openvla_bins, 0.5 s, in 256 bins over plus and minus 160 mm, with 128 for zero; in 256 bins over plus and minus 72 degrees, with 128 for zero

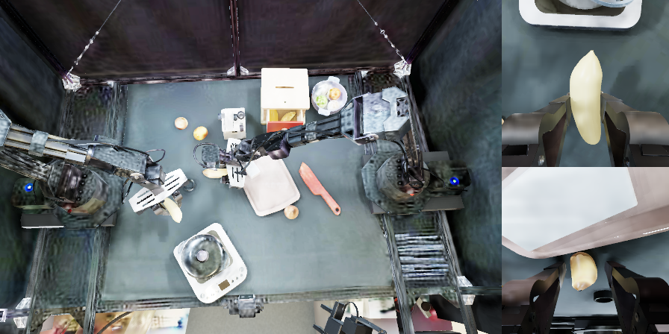R -86 18 997, -52 33 79, 5 93 -36, 43. L -217 115 879, 13 51 85, -82 54 -20, 22. Camera 951, 0 -36 -93

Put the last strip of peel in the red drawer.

127 128 127 128 128 128 76 128 128 128 128 128 128 47
